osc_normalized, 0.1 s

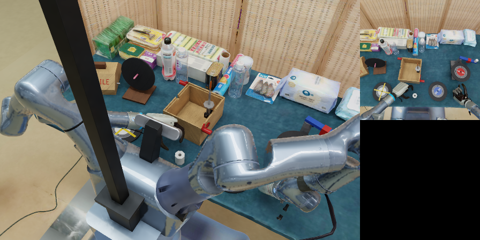R 327 -332 97, 96 -29 -5, -2 12 -99, 37, tips -19 94 120, -36 123 141, -40 79 99, -55 78 85, -68 79 71. L 260 51 66, -30 -64 -71, 91 -42 0, 51, tips -4 91 127, 12 130 149, 17 79 86, 33 80 75, 51 81 70. Camera -310 -278 963, 58 31 -76, 47 -88 0

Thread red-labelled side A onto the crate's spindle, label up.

[0.007, 0.017, -0.010, -0.073, -0.016, 0.063, 0.35, 0.000, 0.000, 0.000, 0.000, 0.000, 0.000, 0.000, 0.000, 0.000, 0.000, 0.000, 0.000, 0.000, 0.000, 0.000, 0.000, 0.000, 0.000, 0.000, 0.000, 0.000, -0.10, 0.000, 0.000, 0.000, 0.000, 0.000, 0.000, 0.000, 0.000, 0.000, 0.000, 0.000, 0.000, 0.000, 0.000, 0.000]
